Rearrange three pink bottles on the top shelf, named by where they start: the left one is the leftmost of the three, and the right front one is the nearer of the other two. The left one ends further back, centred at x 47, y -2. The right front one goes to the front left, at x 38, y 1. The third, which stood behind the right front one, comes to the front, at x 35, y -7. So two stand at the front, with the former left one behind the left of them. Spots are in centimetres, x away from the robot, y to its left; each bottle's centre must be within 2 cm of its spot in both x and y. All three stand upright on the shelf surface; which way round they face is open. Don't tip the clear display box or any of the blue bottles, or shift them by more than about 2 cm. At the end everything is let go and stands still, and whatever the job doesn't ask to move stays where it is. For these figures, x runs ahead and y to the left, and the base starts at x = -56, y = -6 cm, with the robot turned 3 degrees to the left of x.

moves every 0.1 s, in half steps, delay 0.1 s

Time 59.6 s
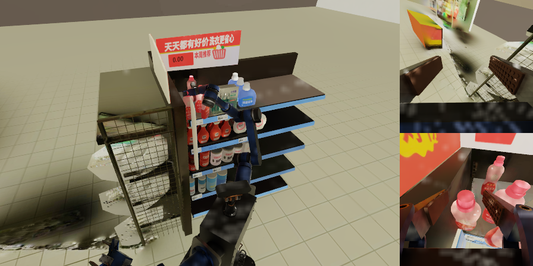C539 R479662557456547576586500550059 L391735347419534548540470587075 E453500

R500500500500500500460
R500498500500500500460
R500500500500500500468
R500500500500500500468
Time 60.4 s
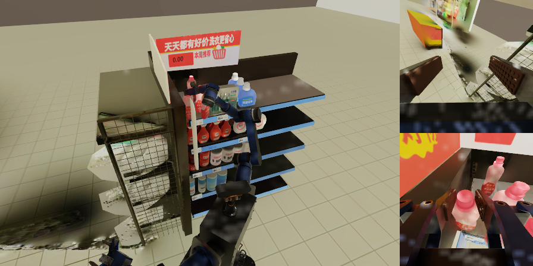C539 R479662558456548576586500550034 L391735347419534548540470587075 E453500

R499478506
R500488502
hold
hold
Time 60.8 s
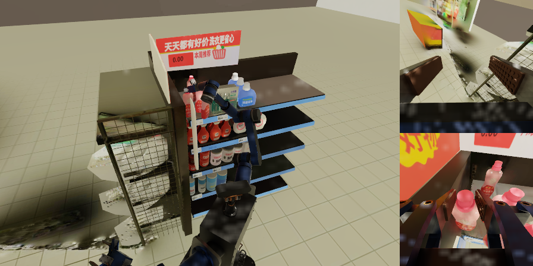C539 R479659559456548576587500550034 L391735347419534548540470587075 E453500

hold
R499500512
R499500522
R499500543500502500490
R498500559
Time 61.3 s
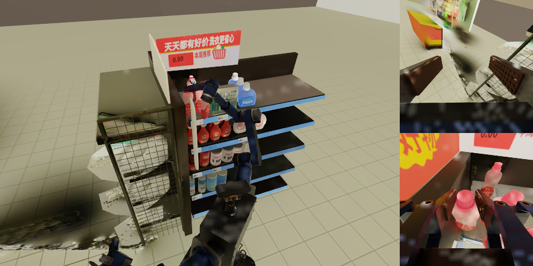C539 R479658562456547576586500550034 L391735347419534548540470587075 E453500

R496502567
R498502569
R498504565
R497506563
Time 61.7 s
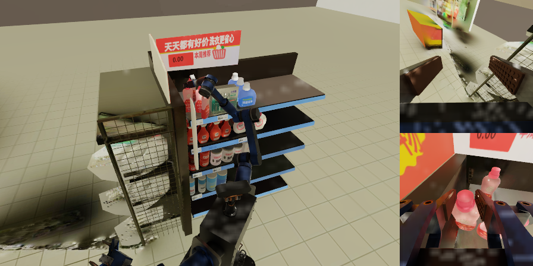C539 R478658576456547577587499550034 L391735347419534548540470587075 E453500

R499516543
R501524523
R500520510
R500518502
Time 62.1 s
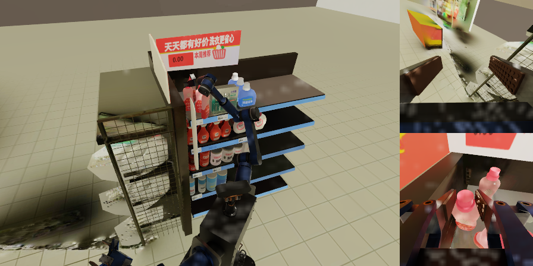C539 R478662584457548577587500550034 L391735347419534548540470587075 E453500

R500510500
hold
hold
hold
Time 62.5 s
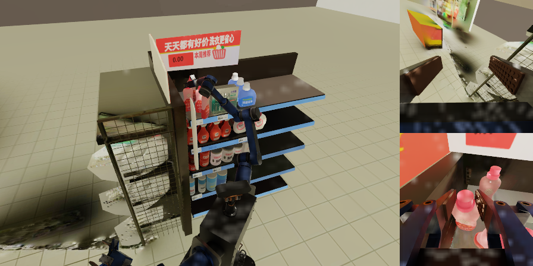C539 R478662583456547577587500550034 L391735347419534548540470587075 E453500

R500500500500500500527
R500500500500500500527
R500500500500500500524
R500500500500500500508
hold
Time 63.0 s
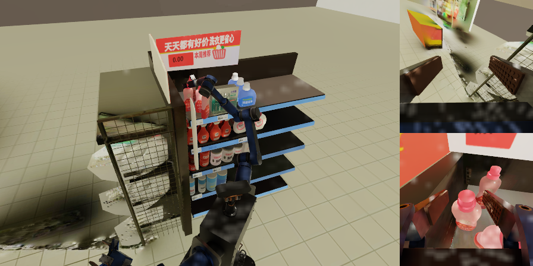C539 R478662583456547577587500550059 L391735347419534548540470587075 E453500

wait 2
R504494493
R510486484
R519472467
R526460454
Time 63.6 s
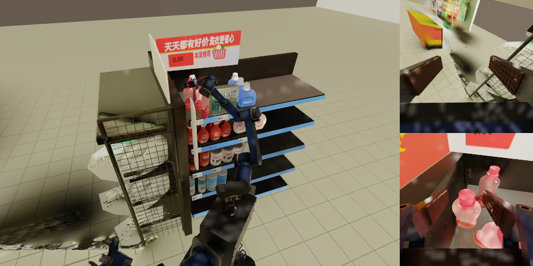C539 R479661581457547577587500549059 L391735347419534548540470587075 E453500

R541464441500502502500
R557472434500504502500
R569482433502506500500
R576492430502506500500
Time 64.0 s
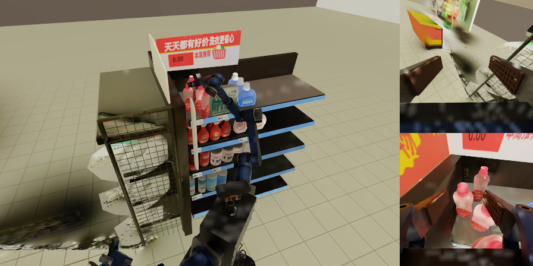C539 R489655570458548577588500547059 L391735346419534548540470587075 E453500

R578494431500506500500
R578494431500506500500
R568494439502506500500
R558496449502504500500
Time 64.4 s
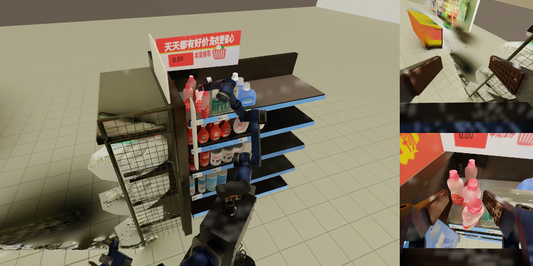C539 R506654555463548580591500542059 L391735346419534548540470587075 E453500

R540498466500504500500
R525496477
R511498488
R503498497
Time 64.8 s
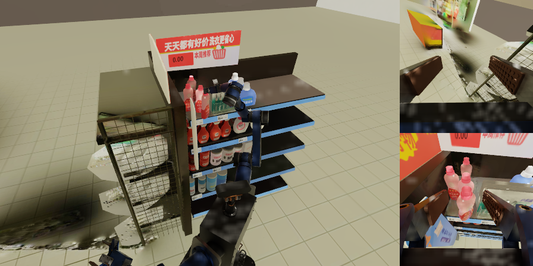C539 R513654548465547581591500540059 L391735346419534548540470587075 E453500

hold
hold
R496510507
R494520517
R489532534
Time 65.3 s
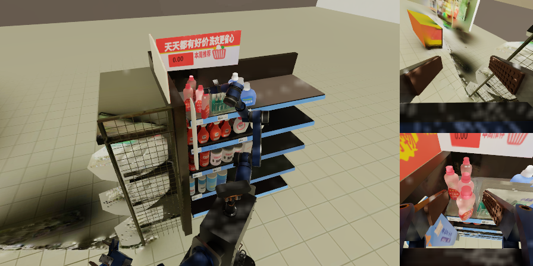C539 R513655549464547581591500540059 L391735346419534548540470587075 E453500

R482540547
R484536546
R485530540
R488520528
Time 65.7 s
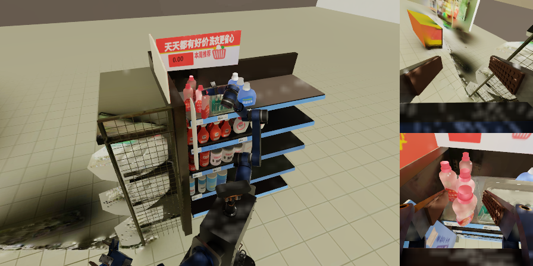C539 R510662557464547581591500540059 L391735346419534548540470587075 E453500

R491514521
R496506511
R499502504
hold
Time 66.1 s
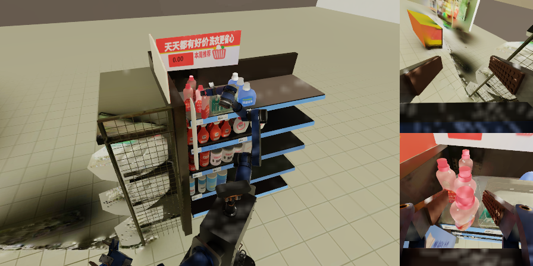C539 R508664561464547581591500540059 L391735346419534548540470587075 E453500

hold
R500500500500500500460
R500500500500500500460
R500500500500500500460
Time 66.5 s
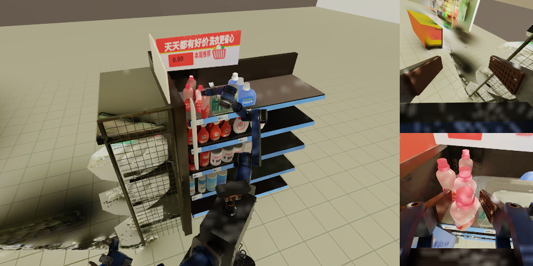C539 R508664561464547581591500540042 L391735346419534548540470587075 E453500

R500500500500500500466
R500500500500500500466
R500500500500500500466
R498490500
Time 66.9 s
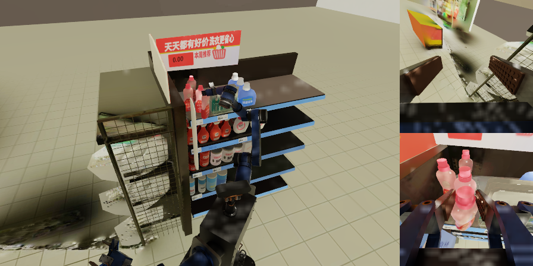C539 R508664561464547581591500540035 L391735346419534548540470587075 E453500

R494480499
R492478498
R492480498502498500490
R496488499
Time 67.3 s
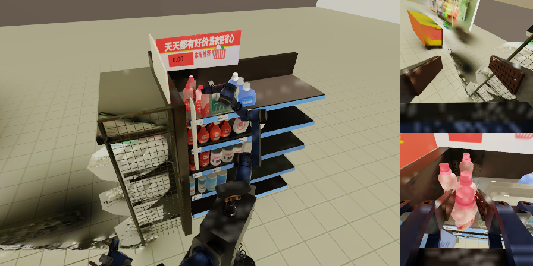C539 R507661561464547580591500541035 L391735346419534548540470587075 E453500

R500496500
hold
hold
R486500499
R474500498
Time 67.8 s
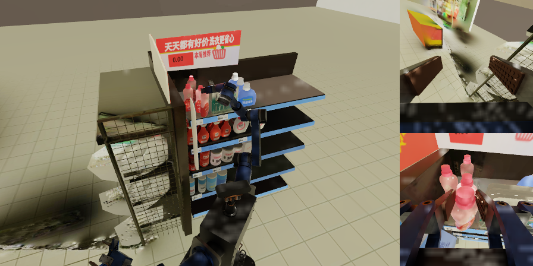C539 R506660561464547581591500541035 L391735346419534548540470587075 E453500

R453500498498502500490
R437500497
R429502499
R428504503
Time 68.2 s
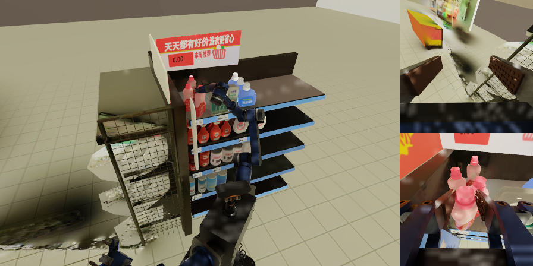C539 R496660561464547580591500541035 L391735347419534548540470587075 E453500

R450514504
R471524500
R487522501
R498518502
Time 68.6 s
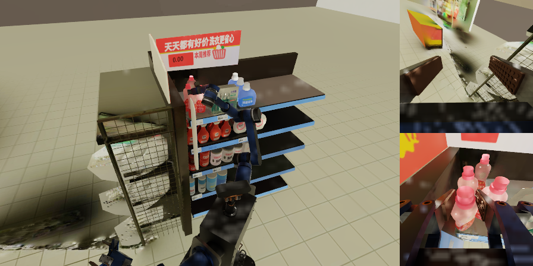C539 R486663561465548580591500540035 L391735346419534548540470587075 E453500

R500510500
hold
hold
hold
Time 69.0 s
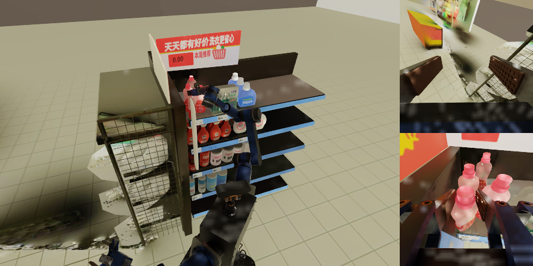C539 R486664561464547581591500541035 L391735346419534548540470587075 E453500

R500500500500500500525
R500500500500500500525
R500500500500500500523
R500500500500500500507
hold
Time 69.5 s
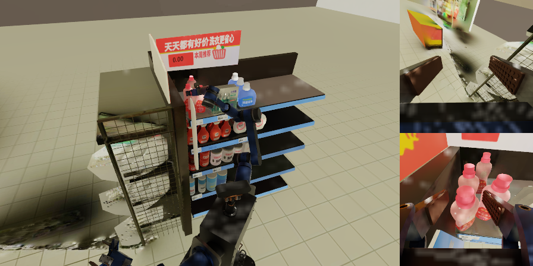C539 R486664561464547581591500541058 L391735346419534548540470587075 E453500

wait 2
R503490497
R504478493
R509456486
R514438483
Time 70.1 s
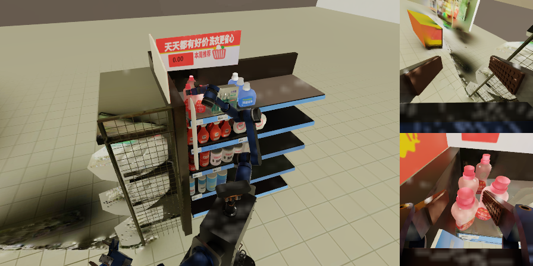C539 R487661560464548580591500541058 L391735346419534548540470587075 E453500

R545452499500494500500
R574474518500488500500
R579490531500488502500
R571500532500490502500
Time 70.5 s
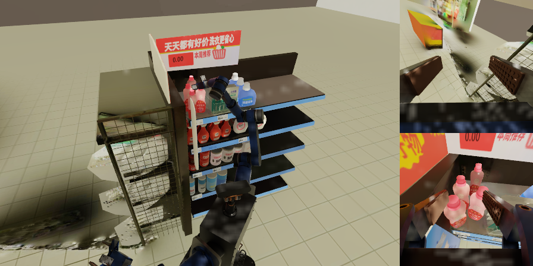C539 R497653561460547578589499546058 L391735346419534548539470587075 E453500

R550504525500492502500
R534502515
R517500508
R503500503
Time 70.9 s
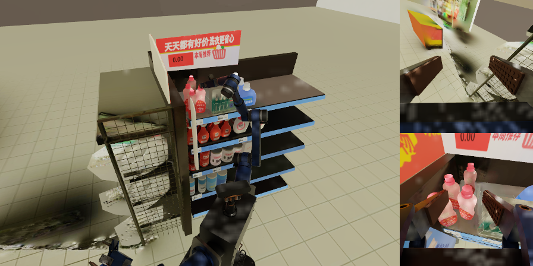C539 R506654565456547576587500550058 L391735346419534548539470587075 E453500

hold
hold
R496508509500496498500
R492518519
R484530535500494500500
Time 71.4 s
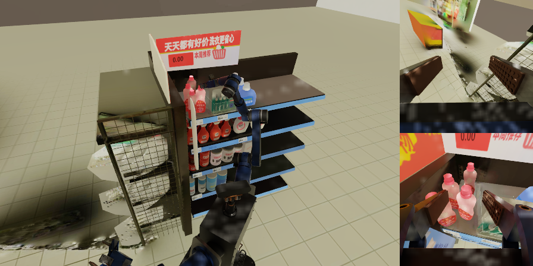C539 R506655567455547576586500551058 L391735346419534548539470587075 E453500

R475540548500490500500
R477538548498494500500
R481532541
R484520527
